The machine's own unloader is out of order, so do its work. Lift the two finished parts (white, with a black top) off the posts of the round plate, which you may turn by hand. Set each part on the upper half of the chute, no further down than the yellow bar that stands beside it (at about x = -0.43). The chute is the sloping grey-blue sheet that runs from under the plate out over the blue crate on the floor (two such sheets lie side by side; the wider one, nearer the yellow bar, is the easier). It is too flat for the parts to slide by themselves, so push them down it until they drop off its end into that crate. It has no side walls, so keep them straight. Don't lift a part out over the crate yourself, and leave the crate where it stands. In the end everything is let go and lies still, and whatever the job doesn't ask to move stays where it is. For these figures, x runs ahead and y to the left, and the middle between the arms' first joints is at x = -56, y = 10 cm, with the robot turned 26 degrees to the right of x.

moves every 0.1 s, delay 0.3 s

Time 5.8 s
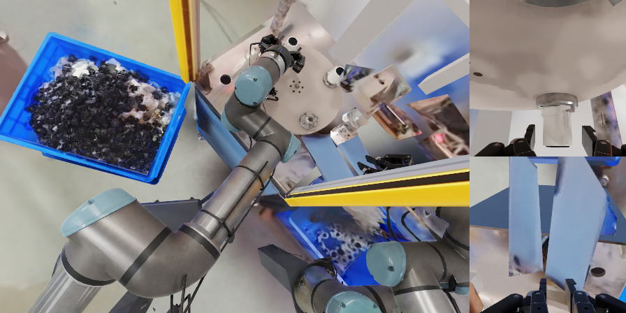C575 R613657284479583552425521437025 L566659376549547574417500556058

L502501502
hold
hold
hold
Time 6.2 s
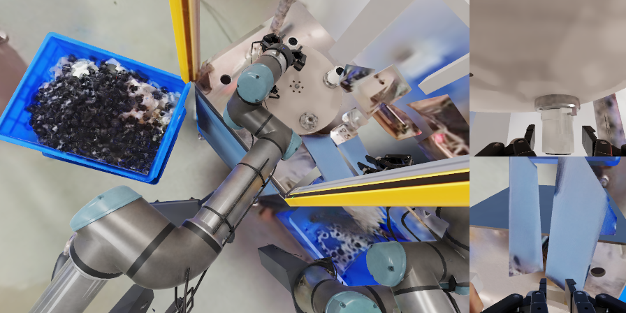C575 R613657284479583552425521437025 L567660378549547574417500556058

hold
L500500500500500500460
L500500500500500500460
L500500500500500500460
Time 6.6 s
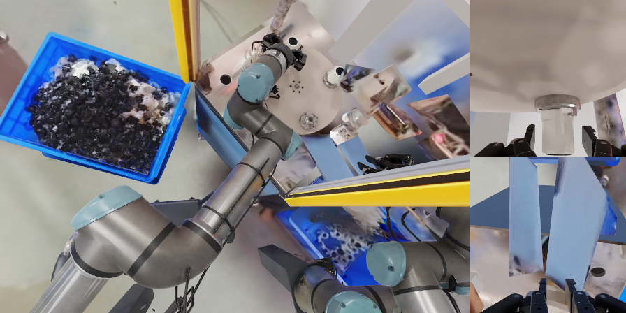C575 R613657284479583552425521437025 L567660378549547574417500556058

hold
L500500500500500500460
L500500500500500500463
L500500500500500500463
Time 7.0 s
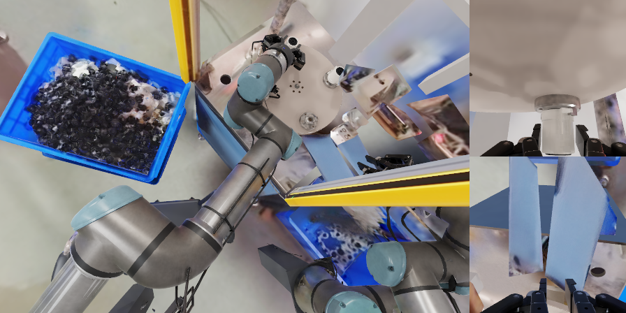C575 R613657284479583552425521437025 L567660378549547574417500556038

L500500500500500500463
hold
hold
hold
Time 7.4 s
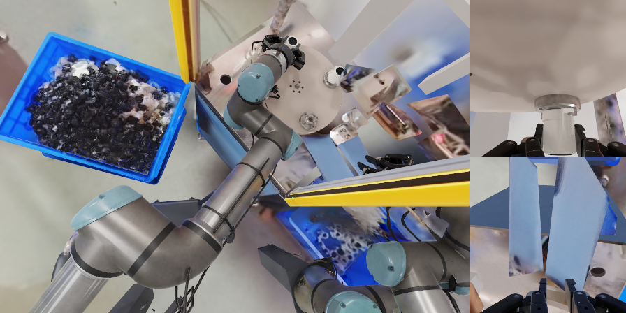C575 R613657284479583552425521437025 L567660378549547573417500556038

hold
L500495500
L500490500
L500482500
L500474500
L498467489501503500490
L496465478501505500490
L493472456502510501490
L490480438503513502490
L488486422503517503490
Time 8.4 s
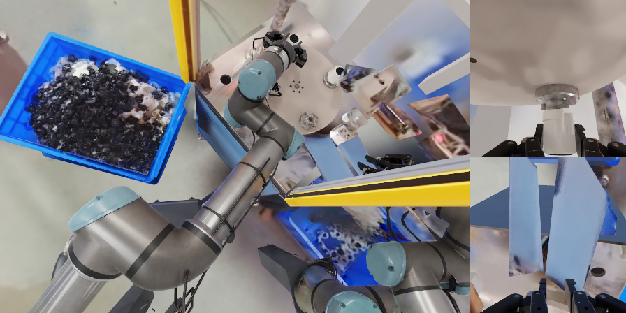C575 R613657284479583552425521437025 L567655377550547573418499557038

L487490411504519503490
L485492405504520503490
L485493402504521503490
L487495401504522504490
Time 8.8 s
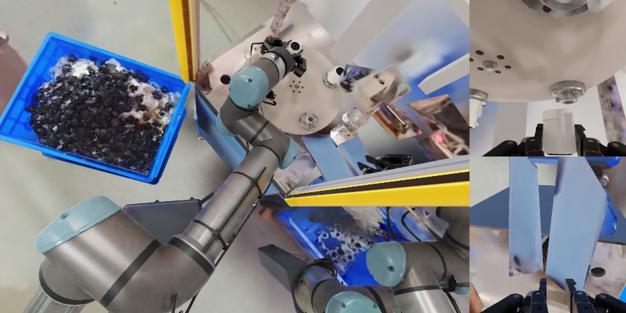C575 R613657284479583552425521437025 L564652362557547568425497566038

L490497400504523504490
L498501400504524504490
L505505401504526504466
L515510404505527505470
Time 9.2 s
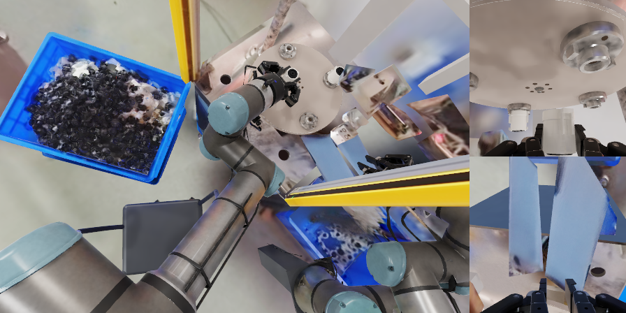C575 R613657284479583552425521437025 L561651339567547558438492578035

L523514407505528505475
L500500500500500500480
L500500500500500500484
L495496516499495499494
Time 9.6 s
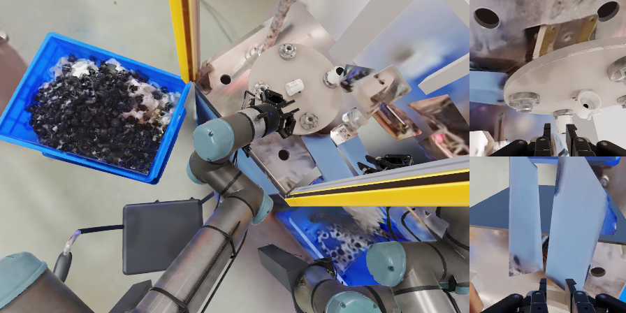C575 R613657284479583552425521437025 L563653315576548544456487589016

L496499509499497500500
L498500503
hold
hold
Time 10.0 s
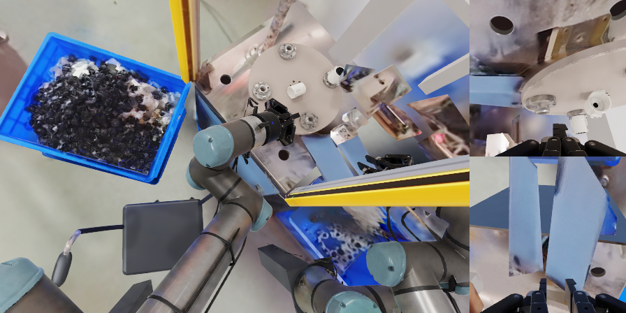C575 R613657284479583552425521437025 L564653315576548544457487589001

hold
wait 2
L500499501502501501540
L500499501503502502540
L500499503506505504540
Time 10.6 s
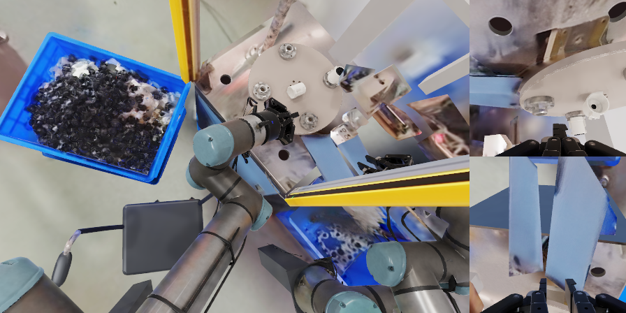C575 R613657284479583552425521437025 L564654315575549544456488589001

L501499504508508507540
L501499505512511511538
L502501506516515514523
L502502508520519519512
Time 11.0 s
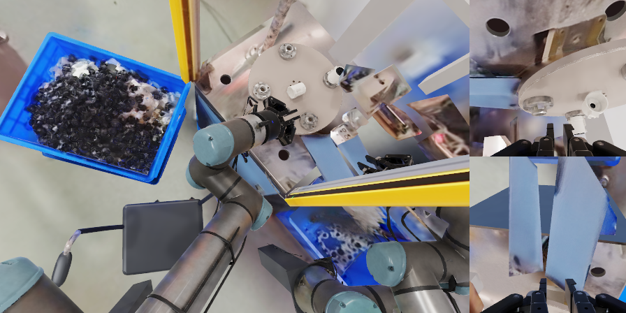C575 R613657284479583552425521437025 L563653316575549544458485590022

L502502510524522522512
L502502512527526526500
L502503513530528528500
L502503514532530530500
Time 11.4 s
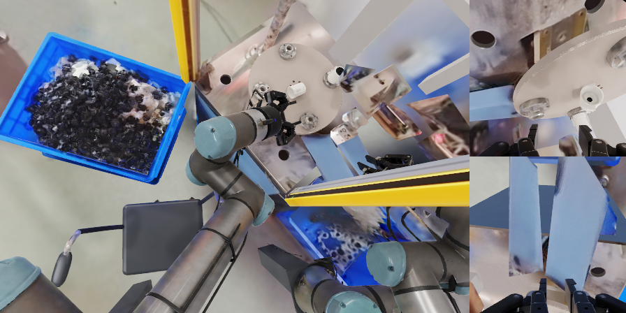C575 R613657284479583552425521437025 L564653318574553541474466590052

L502503514534531531500
L502503515534534531500
L503503515533536531500
L504503514531538530500
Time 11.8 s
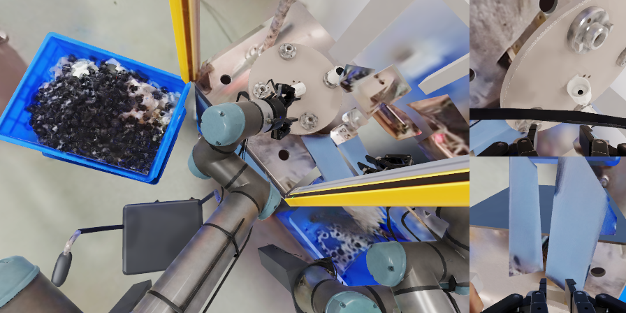C575 R613657284479583552425521437025 L564653321570560539506442581052

L503503514530540529500
L503503515529541529500
L502503515528542528500
L502503515528542528500
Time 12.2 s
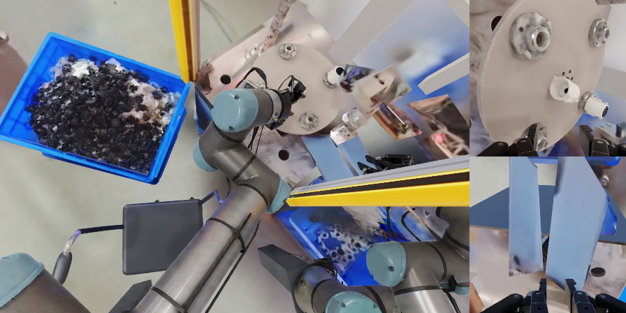C575 R613657284479583552425521437025 L565653324565567536544429555052

L502503515528542528500
L502503515527543527500
L502503515527544527500
L503503514525546525500
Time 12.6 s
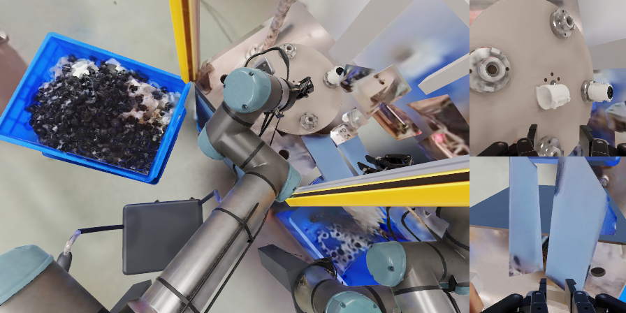C575 R613657284479583552425521437025 L565653328559574531573434517052

L503503514523547524500
L503503514522548523500
L502503515521548523500
L502503514519546521500
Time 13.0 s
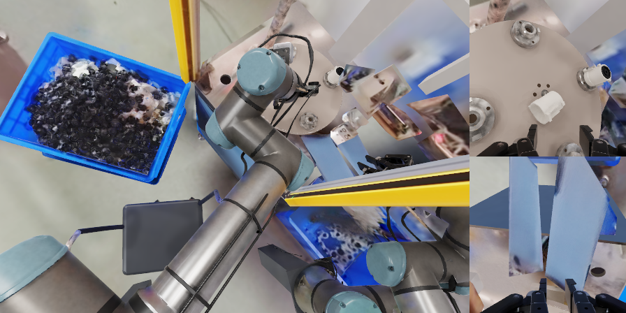C575 R613657284479583552425521437025 L566653332553580527585453474052

L501503513518544520500
L501504511515539518500
L501504510514535516500
L501504508511529513500
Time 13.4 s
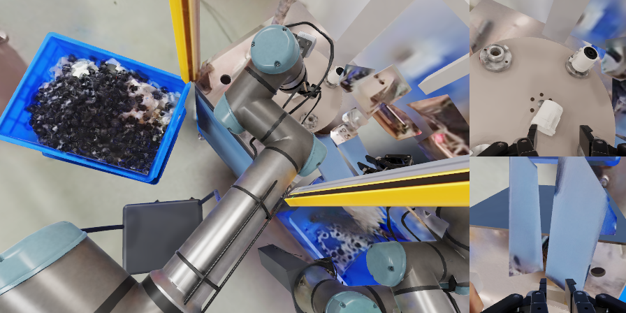C575 R613657284479583552425521437025 L566653335547586522573476436052

L501503507509524511500
L502503505507518508500
L502503503505513506500
L502503502504509504500
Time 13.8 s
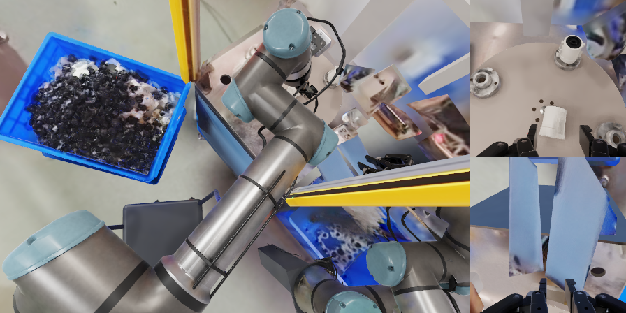C575 R613657284479583552425521437025 L566654338541589519554493416052

L501503501502506503500
L501503501501504502500
L501503500
L501503500
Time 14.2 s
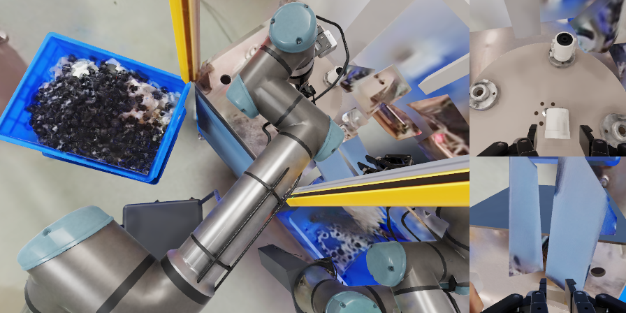C575 R613657284479583552425521437025 L566654339539590519545499411052

L501503500
L501502500
hold
hold
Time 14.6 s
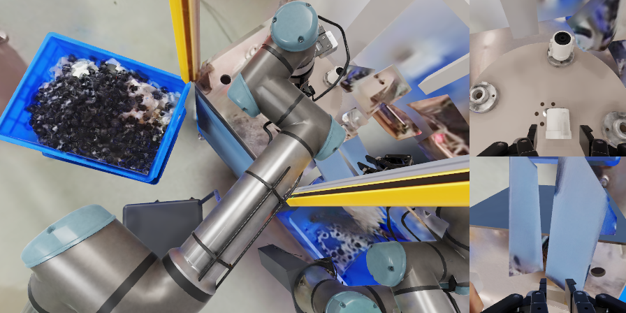C575 R613657284479583552425521437025 L567654339539590518543500410052

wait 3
L501504500
L502509500
L504516501
L506522501
L507527501500499501500
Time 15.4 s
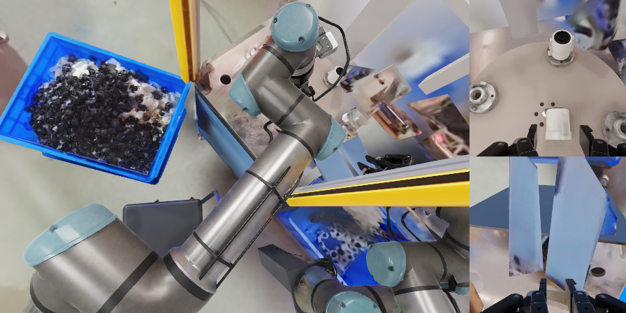C575 R613657284479583552425521437025 L567655339539590518543500410052

L507529501
L507528501
L506526501
L505521501
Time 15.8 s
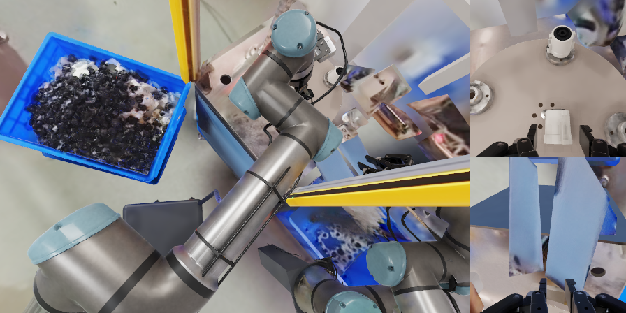C575 R613657284479583552425521437025 L568660339538590518544500410052

L504517501
L502512501
L501508501
L500505500
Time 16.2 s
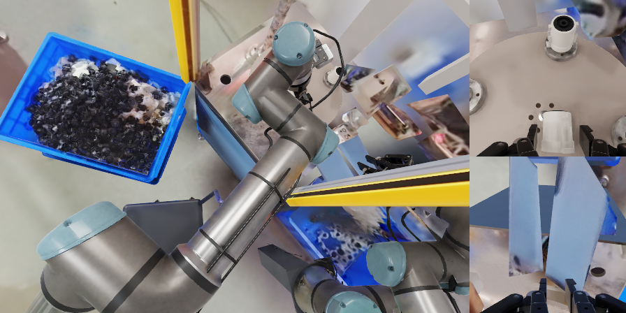C575 R613657284479583552425521437025 L570665340538591519544500410052

L500503500
hold
hold
hold
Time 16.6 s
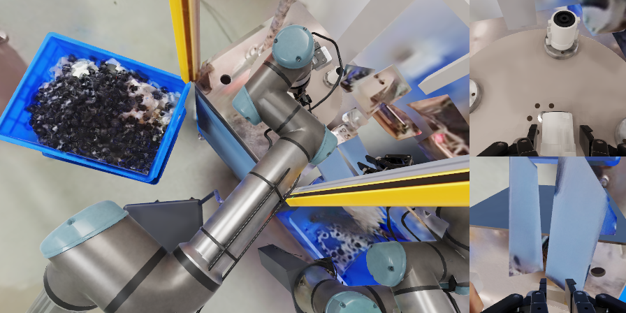C575 R613657284479583552425521437025 L570667340538591519544500410052

hold
L500500500500500500460
L500500500500500500460
L500500500500500500460
hold
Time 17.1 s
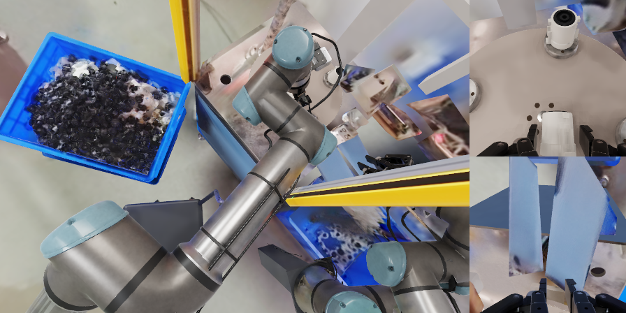C575 R613657284479583552425521437025 L570667340538591519544500410052

L500500500500500500462
L500500500500500500463
L500500500500500500463
hold
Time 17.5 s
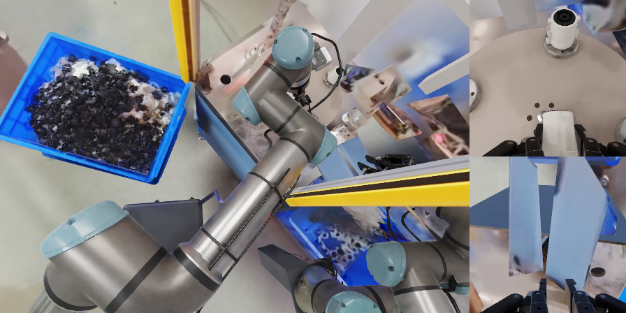C575 R613657284479583552425521437025 L570667340538591519544500410038

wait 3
L499494500
L497489499
L495481498
L493472497
L492464497
L491460496
L491461494499495497490
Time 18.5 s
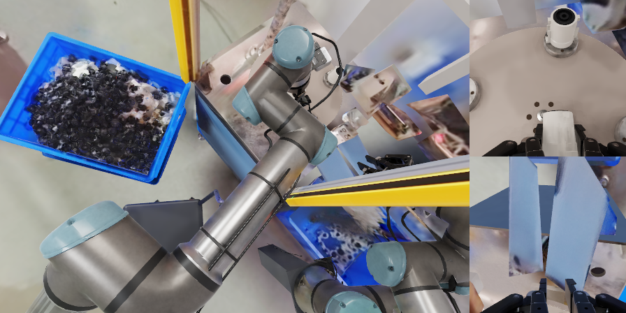C575 R613657284479583552425521437025 L570666339537591518544500410038

L492463491497491495490
L495472488493484492490
L497482485490479489490
L500489481487472485490
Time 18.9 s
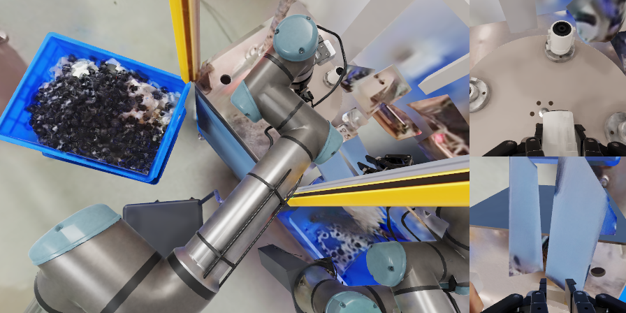C575 R613657284479583552425521437025 L568658338538591519546499411038

L501493478484466483490
L502496475482461480490
L502497473480457478490
L503498470478455477490
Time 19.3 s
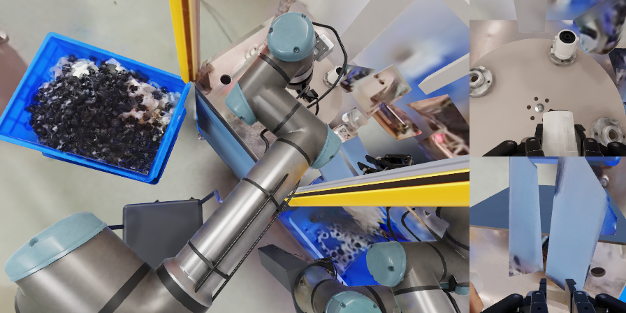C575 R613657284479583552425521437025 L567655334543588518561486422038

L503498469477453476490
L503498469475454476490
L504499468473455475490
L504499468470457474490
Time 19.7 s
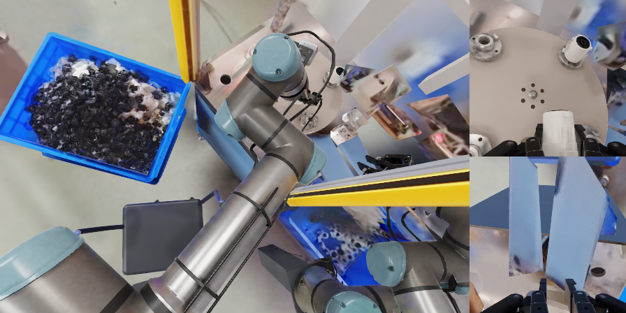C575 R613657284479583552425521437025 L568655329550584521578466448038

L504499468469459473490
L504499468468460473490
L503498468467460473490
L503498468466461473490
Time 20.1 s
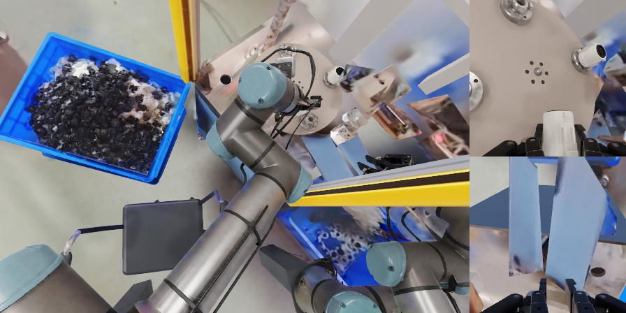C575 R613657284479583552425521437025 L569656320559577524580440495038

L503498468466461473490
L504499468464463473490
L504499468462465473490
L504499468460467473490
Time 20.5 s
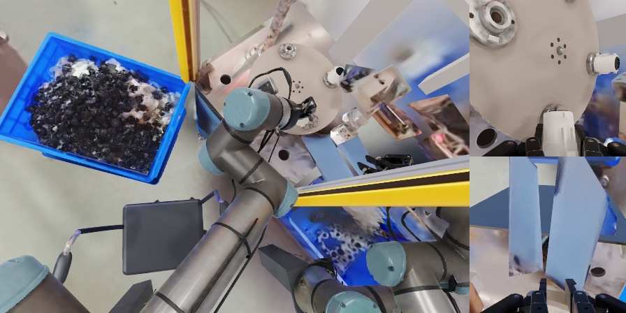C575 R613657284479583552425521437025 L570657313568569525559429538038

L504499468459469473490
L503499469460471474490
L503498471462473475490
L503498474466477478490
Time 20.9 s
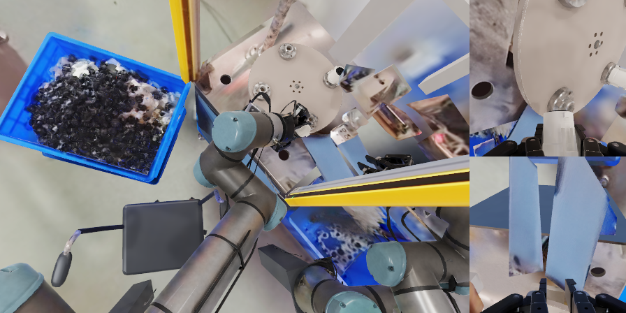C575 R613657284479583552425521437025 L571657306574562526531435569038

L502498477470479480490
L502498481475483484490
L502498484480486486490
L501499488485489490490
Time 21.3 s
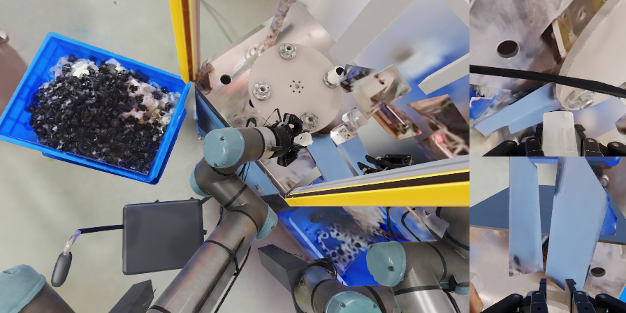C575 R613657284479583552425521437025 L572658299581553525497460592038

L501499491488492492490
L501500494492494495490
L500500496494496496490
L500500497497498498490
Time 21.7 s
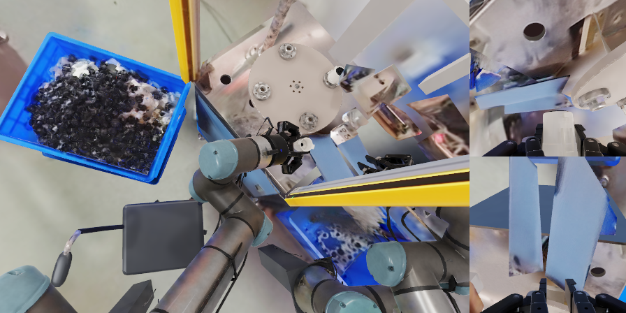C575 R613657284479583552425521437025 L572657295583548527483477596038

hold
hold
hold
hold
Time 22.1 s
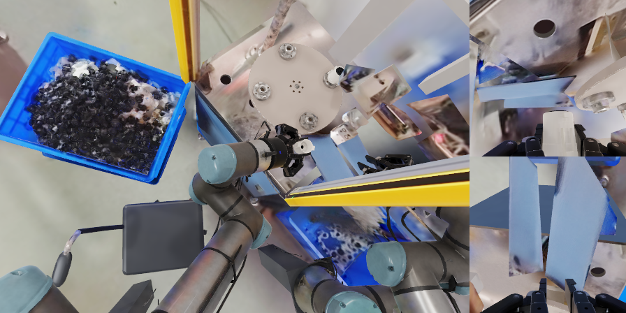C575 R613657284479583552425521437025 L572658294584547527480481596038

hold
L506502501
L511505501
L522511503
L531517504
L539521504
L543524504
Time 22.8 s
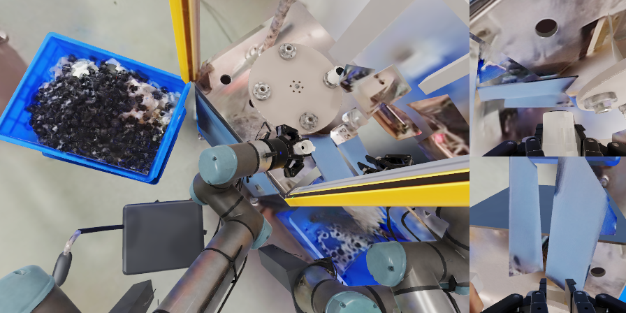C575 R613657284479583552425521437025 L574658294584547527480482596038

L543523504
L541523504
L537521504
L534519504
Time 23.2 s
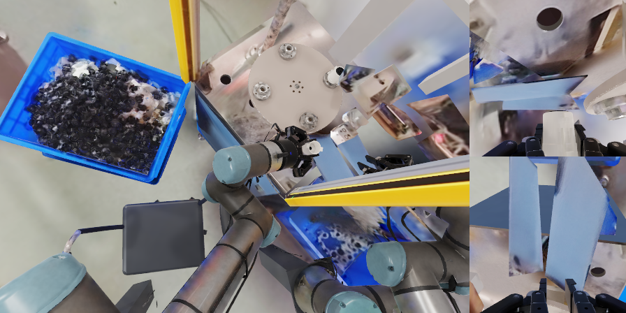C575 R613657284479583552425521437025 L583663295584547527480482596038

L531518503
L530518502
L528517501
L527517500
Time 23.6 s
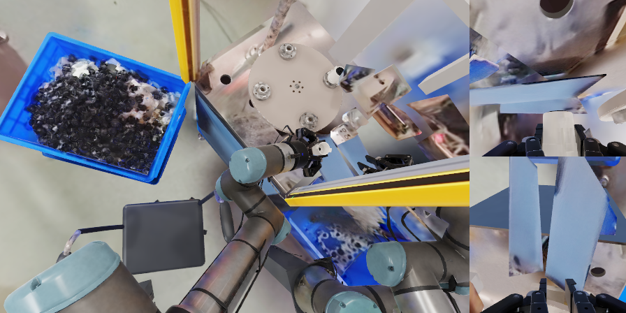C575 R613657284479583552425521437025 L592668296584547527480482596038

L525517499499500501490
L524517497
L523516496499499502490
L521516495
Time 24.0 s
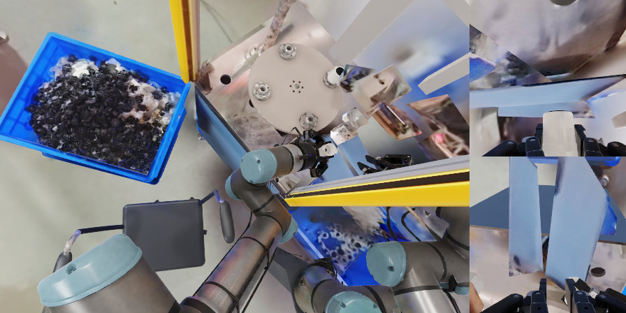C575 R613657284479583552425521437025 L598672296584547527480482596038

L520515495499499503490
L519515495
L516513496
L513511496
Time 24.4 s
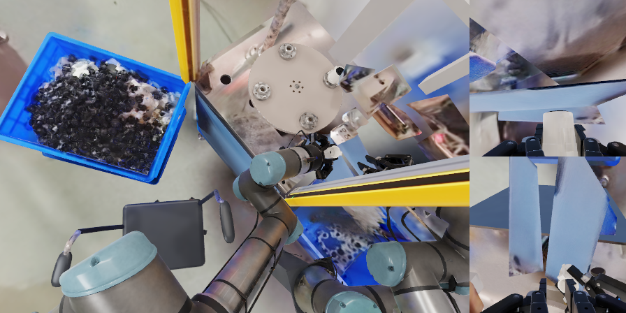C575 R613657284479583552425521437025 L604676295583548527479482596038

L509507498
L505505499
L503503499
L501502500
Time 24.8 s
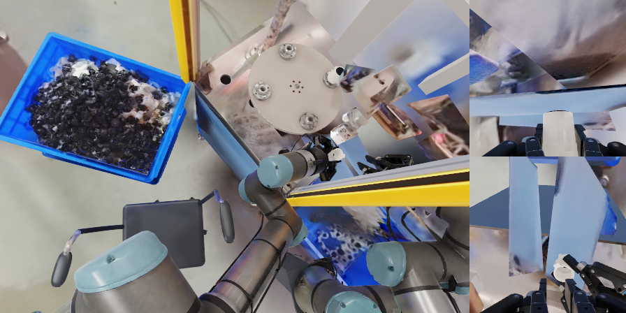C575 R613657284479583552425521437025 L607679294582550527479482596038

hold
L500501500500500501520
L500501500500500501520
L500501500500500501520
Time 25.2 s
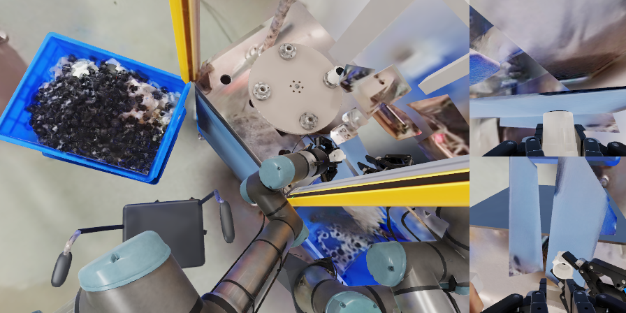C575 R613657284479583552425521437025 L608679293582550527479482596038

L500501500500500500520
L500499500500500500515
hold
hold
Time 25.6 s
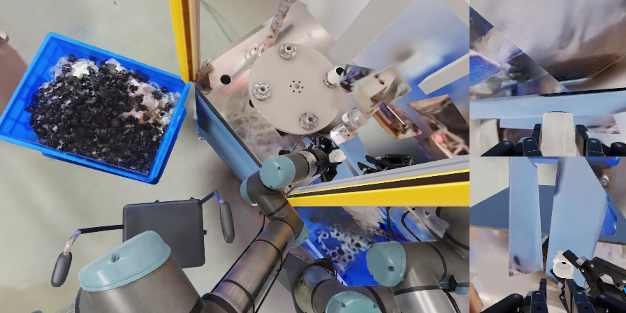C575 R613657284479583552425521437025 L608680293582551527479482596058

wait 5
L497495499501500499500
L494492499
L491488498501501498500
L488486497501501497500
L485485500501501497500
L482485503
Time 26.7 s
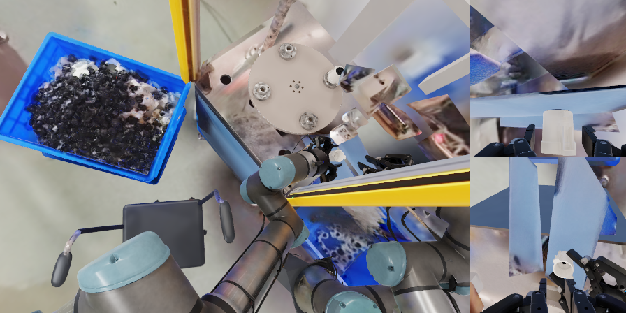C575 R613657284479583552425521437025 L607678293582550527479482596058

L480486508
L479488512
L476488512
L474488510
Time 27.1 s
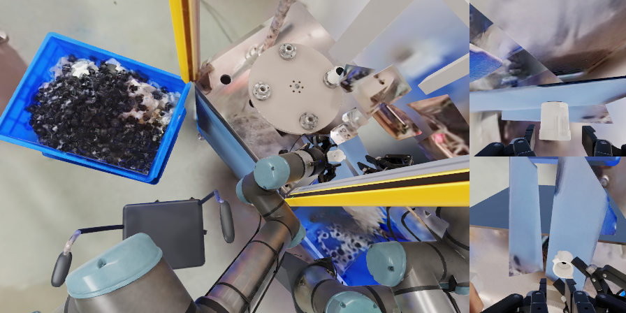C575 R613657284479583552425521437025 L604674293584548527480482596058

L471487506
L469486502
L468485500
L467484498
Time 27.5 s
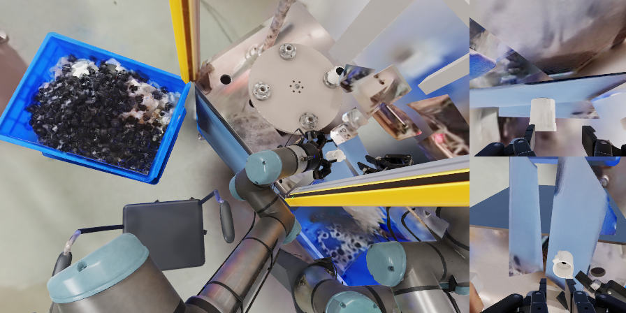C575 R613657284479583552425521437025 L598671296584547527480482596058

L462481497
L457478496
L453475496
L451473496
